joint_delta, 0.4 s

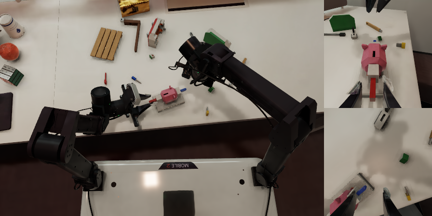R joints 39 106 94 -63 12 60, 343 -77 138, 30 -1 -95, -38 -92 -11, 33. L joints -11 95 21 47 57 25, 280 100 75, 31 -92 -25, -95 -32 2, 29. Camera -36 55 902, 33 0 -95, -3 -100 -1

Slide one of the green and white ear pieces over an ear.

R404552636323421578499 L500500500500500500501
